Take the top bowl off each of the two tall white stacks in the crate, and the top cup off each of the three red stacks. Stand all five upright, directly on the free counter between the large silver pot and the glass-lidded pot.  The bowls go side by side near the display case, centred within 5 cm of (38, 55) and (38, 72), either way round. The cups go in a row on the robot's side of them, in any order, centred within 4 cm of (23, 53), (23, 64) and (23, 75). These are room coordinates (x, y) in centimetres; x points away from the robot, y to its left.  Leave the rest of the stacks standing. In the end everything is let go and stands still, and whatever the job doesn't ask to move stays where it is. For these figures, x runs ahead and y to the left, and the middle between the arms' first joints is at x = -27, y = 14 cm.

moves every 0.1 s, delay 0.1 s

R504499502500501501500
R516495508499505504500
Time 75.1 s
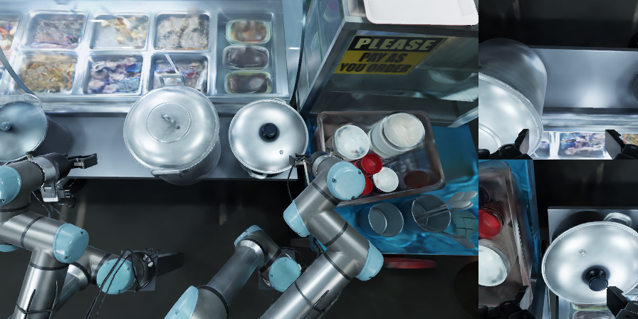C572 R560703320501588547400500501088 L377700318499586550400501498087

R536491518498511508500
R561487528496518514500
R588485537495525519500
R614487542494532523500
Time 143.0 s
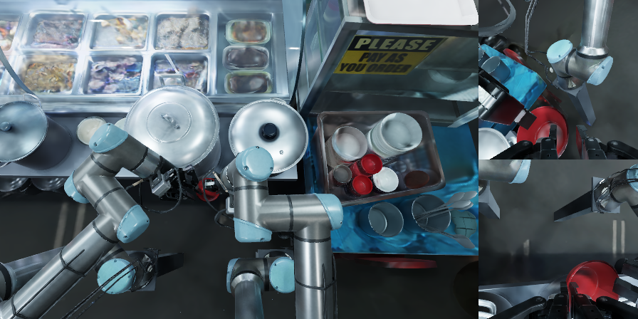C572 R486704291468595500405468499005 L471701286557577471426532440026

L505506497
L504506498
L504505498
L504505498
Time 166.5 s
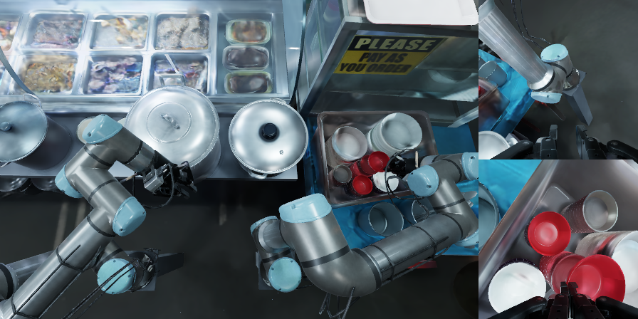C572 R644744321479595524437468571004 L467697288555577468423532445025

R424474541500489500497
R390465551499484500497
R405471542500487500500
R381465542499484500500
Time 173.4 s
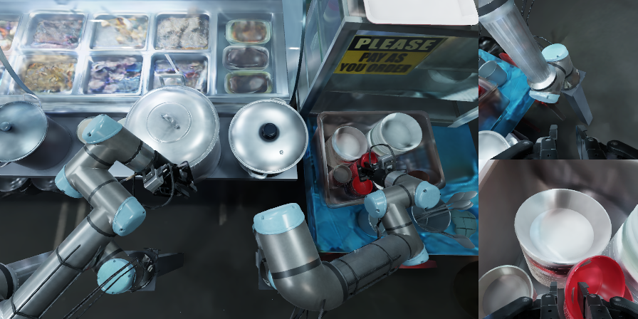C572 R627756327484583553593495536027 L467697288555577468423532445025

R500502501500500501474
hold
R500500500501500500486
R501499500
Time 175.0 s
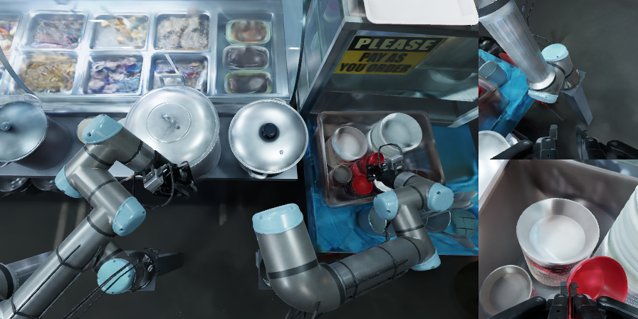C572 R631746324484583553593495536005 L467697288555577468423532445025

R504483494
R503488496
R502493498
R501495499
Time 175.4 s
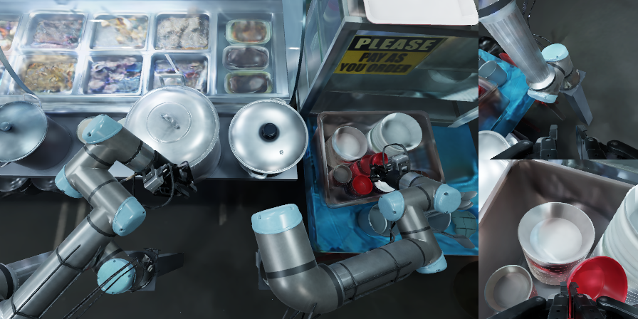C572 R631743323484583553593495536005 L467697288555577468423532445025

R501497500
R500498500
hold
hold
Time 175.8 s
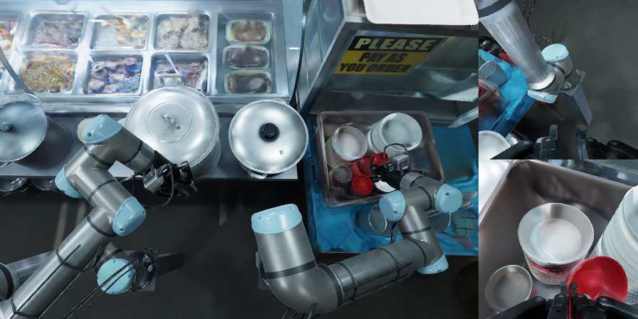C572 R632742323484583554593495536005 L467697288555577468423532445025

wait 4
R497499502499498500496
R486496509499493498496
R469491518500485496496
R447486528500475492496
R423480536501465489496
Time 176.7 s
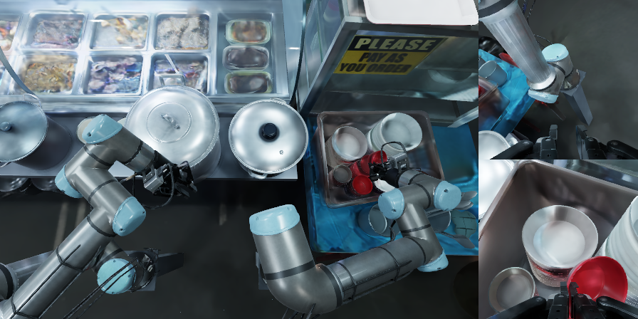C572 R627741326482584552590493543005 L467697288555577468423532445025

R400474541501455486496
R378469542503446483496
R400475532502456486496
R385472526504450485496
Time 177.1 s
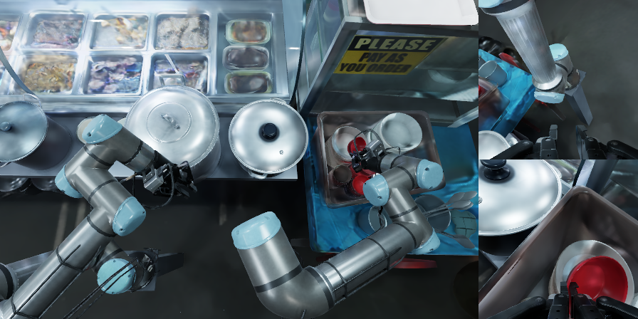C572 R603735336474586545567483572005 L467697288555577468423532445025

R371469518505444484496
R395475512504454487496
R377471503506446486496
R364468491507440485496
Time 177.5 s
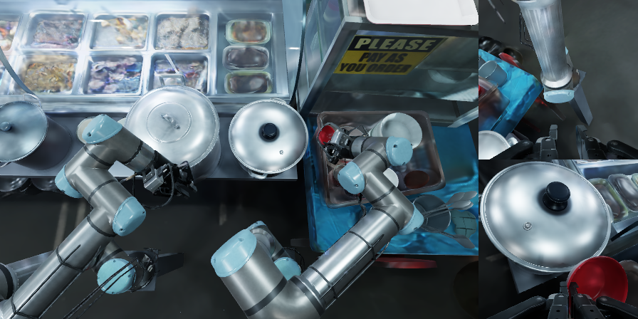C572 R579729340469588537535475590005 L467697288555577468423532445025

R390474489506451488496
R376470477508443487496
R370468463509438486496
R396474467507450489496
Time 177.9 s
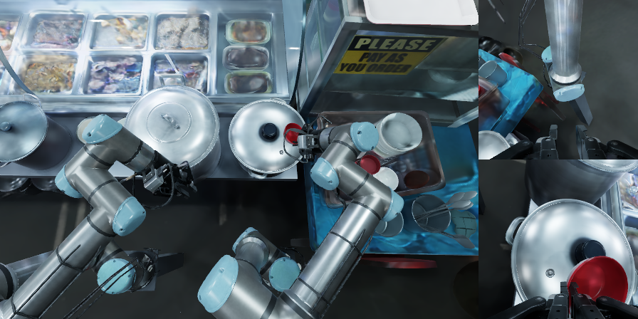C572 R550722338464590526489468594005 L467697288555577468423532445025

R389472453509444489496
R389472440510440489496
R413478449508452492496
R412476438509448491496
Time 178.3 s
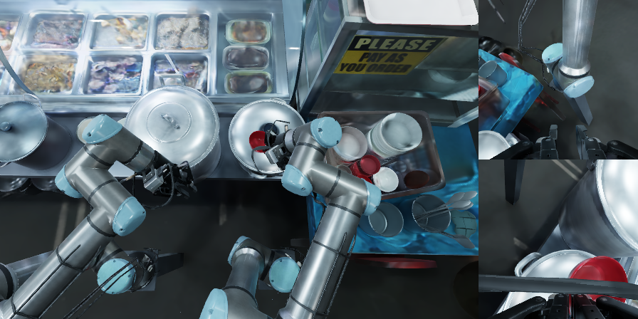C572 R519714325463592514440465571005 L467697288555577468423532445025

R417476430509447492496
R419476422510444492496
R426477419510445493496
R438479423509450494496
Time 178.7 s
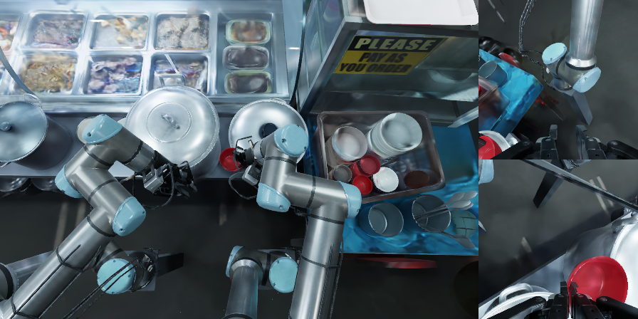C572 R500709309465594506413466536005 L467697288555577468423532445025

R452483434507458495496
R467488450505469497496
R480492467503480498496
R489496481502488499496
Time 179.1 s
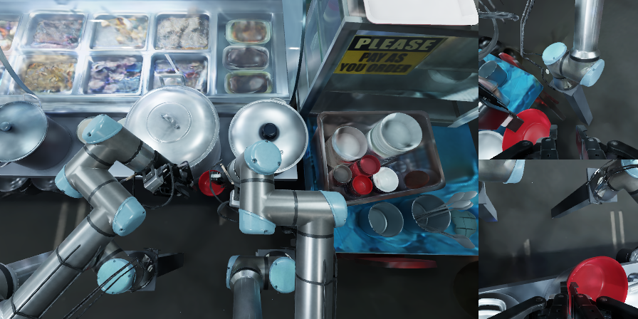C572 R489705295468595501406468506005 L467697288555577468423532445025

R495498490501494499496
R498499495
R499499497
hold
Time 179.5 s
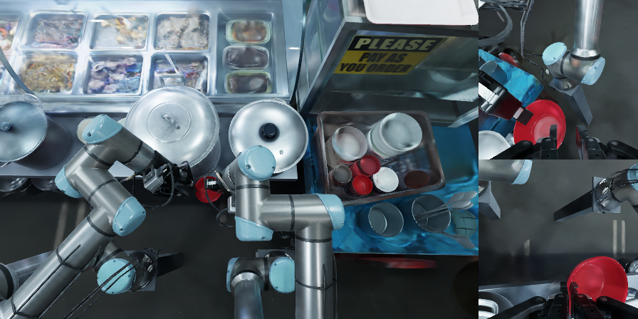C572 R487704292468595500405468499005 L467697288555577468423532445025

hold
hold
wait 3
L502500496500495500500
L504500492500491499500
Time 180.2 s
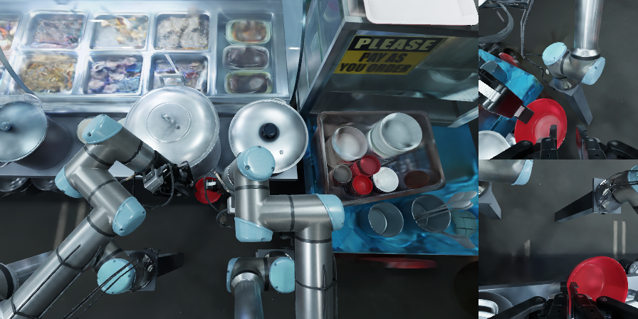C572 R487704291469595499405469498005 L467697288555577469423532444025

L506501490500489499500
L507504490500490500500
L508507492500493500500
L508508494500496500500
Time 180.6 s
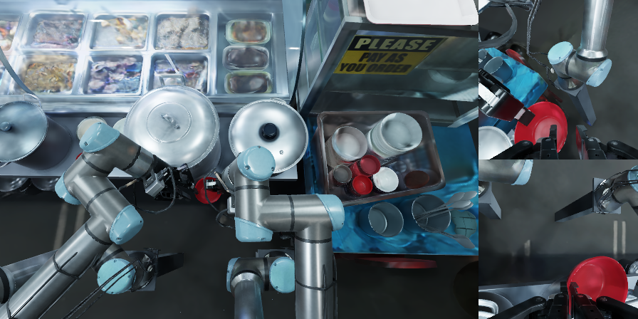C572 R487704291469595499405469498005 L468697286558577473428532439025

L506508496
L506508497
L505508497
L505508497
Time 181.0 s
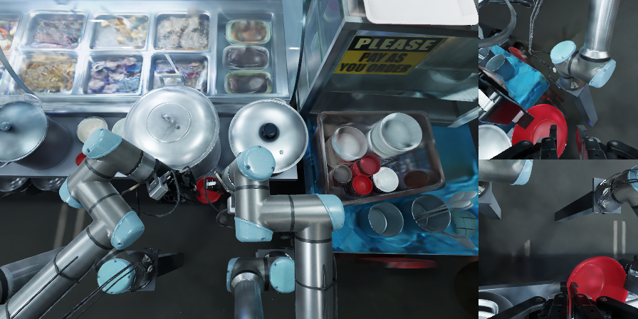C572 R487704291469595499405469499005 L470699285558577474429532437025

L505508498
L505507498
L504507498
L504506498
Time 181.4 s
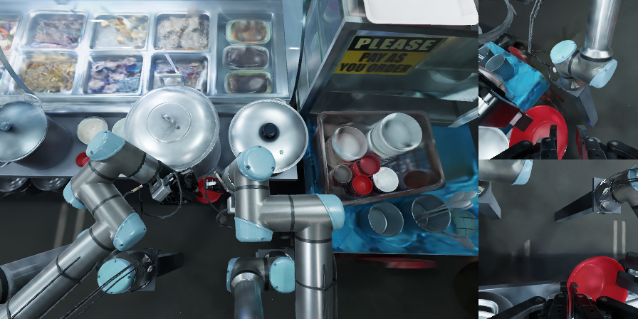C572 R487704291469595500405469499005 L471701284558577474429533437025

L503505498
L503505499
L502504499
L502504499
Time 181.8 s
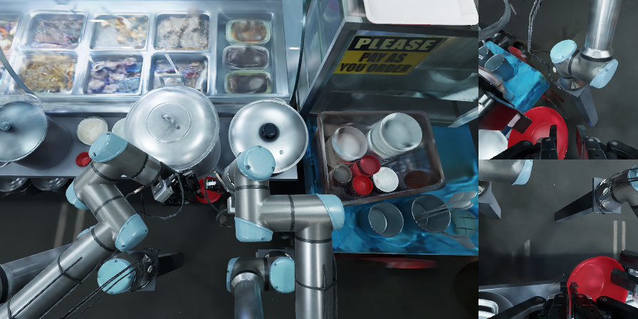C572 R487704291469595500405469499005 L472702284558577474429532437025

L502504499
L502504499
L502504499
L502504499
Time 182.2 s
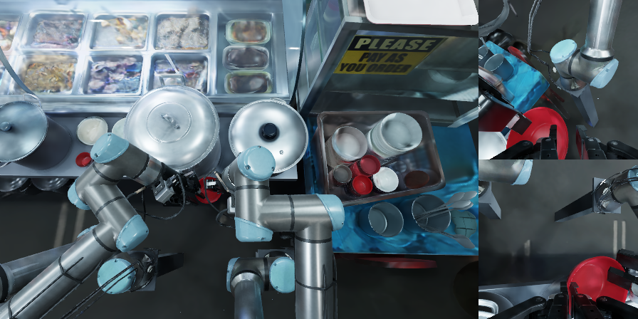C572 R487704291469595499405469499005 L473702283558577474429532437025

L503504499
L503504499
L502504499
L501503499500500500474
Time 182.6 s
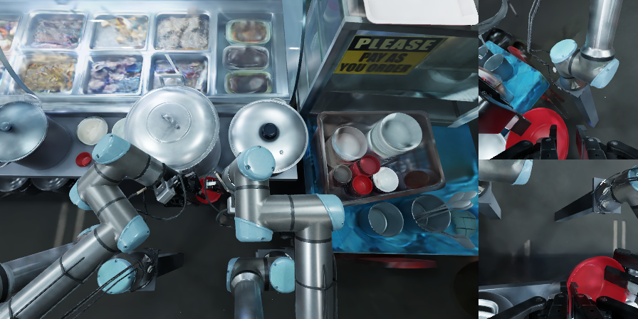C572 R487704291469595499405469499005 L473703283558577474429533437025

L500501500500500500474
L500501500500500500474
hold
L500500500500500500483
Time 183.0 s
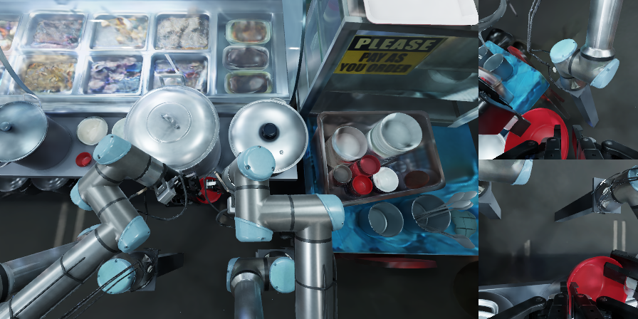C572 R487704291469595500405469499005 L473704283558577474429532437011

L500500500500500500493
L500500500500500500493
L500500500500500500493
R500500500500500500522
R500499500500500500522
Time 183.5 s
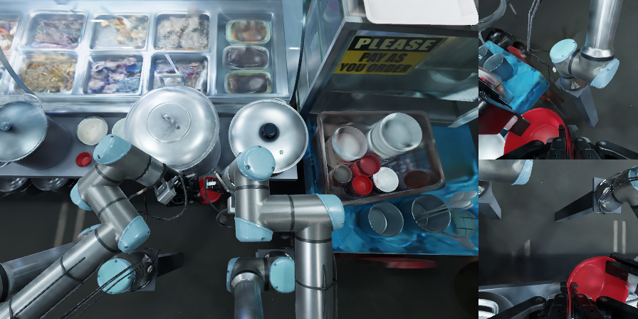C572 R487704291469595500405469499005 L473704283558577474429532437006

R500499500500500500522
R500498500500500500522
R503493501500500500512
R504487501
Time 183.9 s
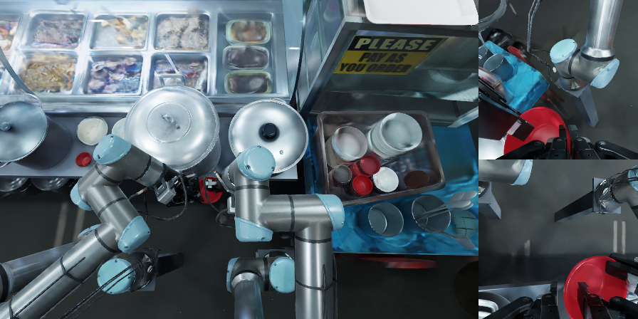C572 R487704291469595499405469499026 L473704283558577474429532437005

R506482501
R507479501
R506483500
R505488500
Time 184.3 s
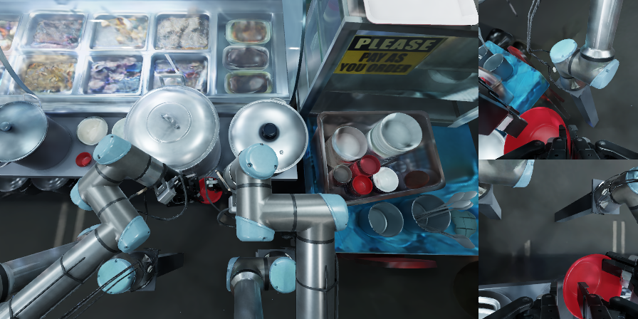C572 R488700291469595499405469499027 L473704283558577474429532437005

R503493500
R502496500
R501498501
hold
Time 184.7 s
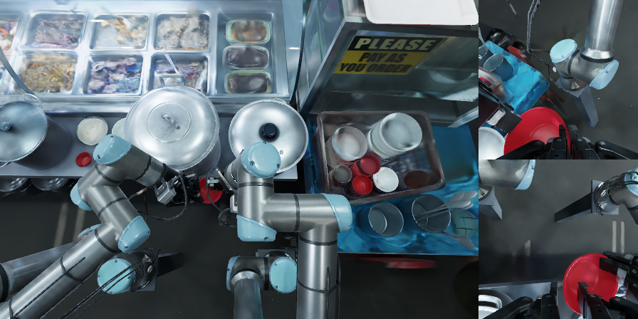C572 R489698291469595499405469499027 L473704283558577474429532437005

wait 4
L497500504
L489501513501496499494
L476502528502492498494
L460503544503486497494
L441504559505481496494
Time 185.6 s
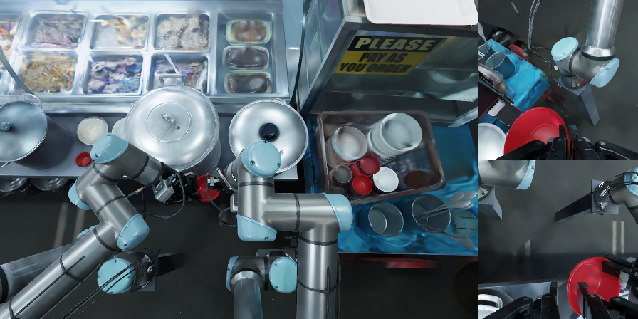C572 R489698292469595499405469499027 L470704287560577477432534435005

L422505569506476495494
L403505574508473495494
L387506573509470495494
L408505555508476496494
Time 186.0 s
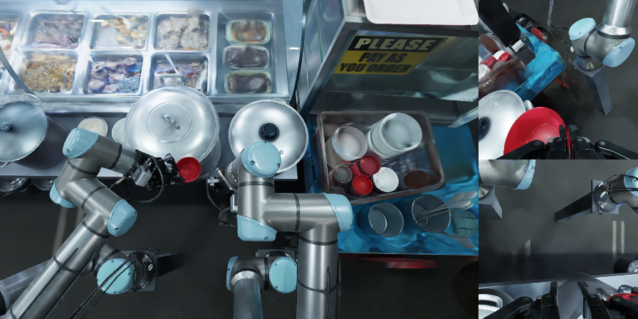C572 R489698292469595500405469499027 L451705304566575494448540424005

L399505549509475496494
L392505541509474497494
L381505536510471498494
L374506528511470499494
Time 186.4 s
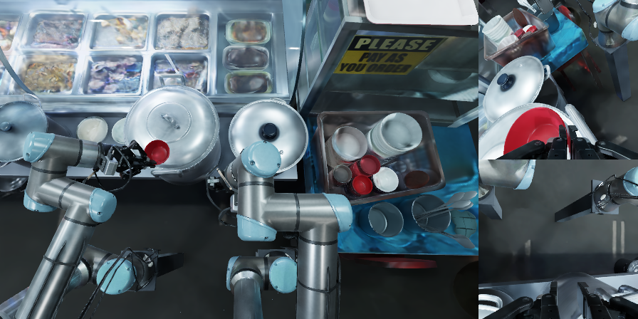C572 R489698292469595499405469499027 L426706316567573514466547418005

L377505518510471500494
L389505509510474500494
L407504503508479500494
L431503499506484500494
